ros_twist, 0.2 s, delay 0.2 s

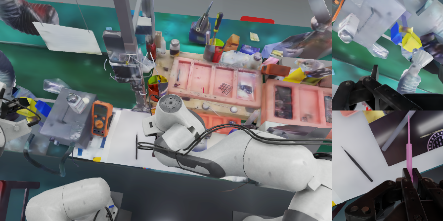R 301 90 172, -1 5 -100, -43 -90 -4, 10. L 244 600 424, 38 26 -89, -57 82 0, 87. Camera -12 38 1136, 42 6 -90, 15 -99 0

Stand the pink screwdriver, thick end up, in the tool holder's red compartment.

right_twist: {linear: {x: 0.123, y: -0.017, z: 0.098}, angular: {x: 0.29, y: 0.49, z: -0.43}}
right_gripper: {position: 0.000}
left_twist: {linear: {x: 0.000, y: 0.000, z: 0.000}, angular: {x: 0.00, y: 0.00, z: 0.00}}
left_gripper: {position: 0.087}
